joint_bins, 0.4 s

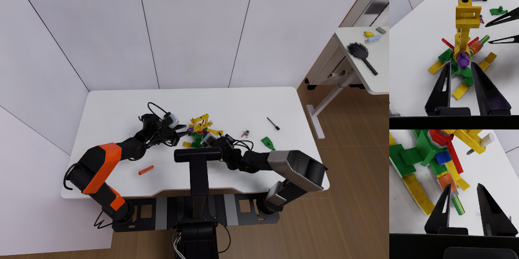R joints 57 89 -38 -13 -38 -15, 269 -107 100, 83 19 -53, 50 -66 55, 35. L joints -38 93 -44 -26 -24 13, 290 32 148, 40 -82 -40, -90 -44 1, 28. Camera -144 24 921, 49 -3 -87, -5 -100 1

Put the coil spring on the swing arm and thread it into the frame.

111 142 115 163 110 209 93 145 124 156 114 153 114 80
